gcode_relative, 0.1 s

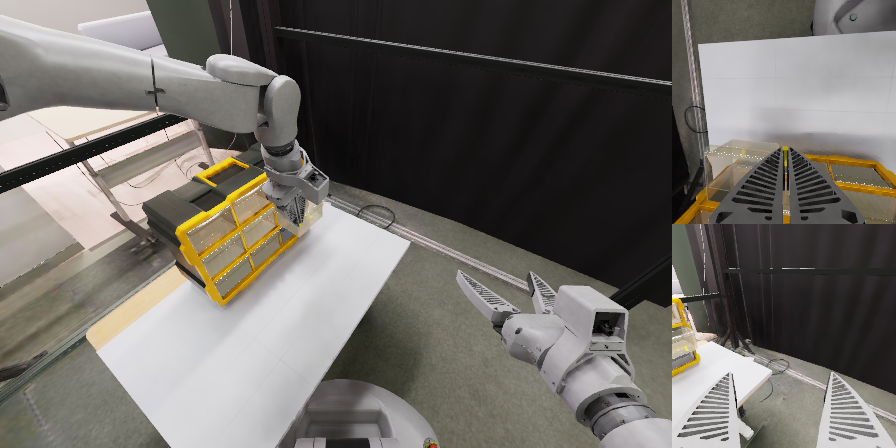R 344 -274 283, 93 -3 -36, -3 -100 0, 119. L 553 122 229, 20 -1 -98, -81 56 -17, 3. Base. Camera 56 25 707, 71 0 -70, 0 -100 0

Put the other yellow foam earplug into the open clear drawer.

T2 G91 G1 X9.4 Y-0.4 Z3.7 A-0.2 B-0.4 C-0.1 S0.0
